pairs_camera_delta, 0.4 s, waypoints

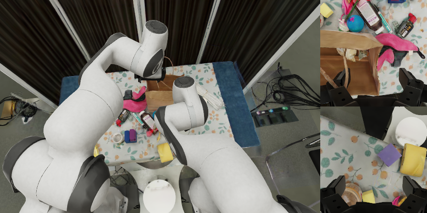R 121 104 880, 12 58 81, -88 43 -18, 85. L -54 -124 863, -13 38 91, -99 1 -15, 73. Camera 1045, -2 -39 -92

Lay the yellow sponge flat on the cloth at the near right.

R: position x=-109 y=+61 z=+63 rotation rx=-3.1 ry=+7.0 rz=+10.6 grip=+1 | L: position x=-139 y=+102 z=-2 rotation rx=-0.3 ry=+3.3 rz=-5.7 grip=+1
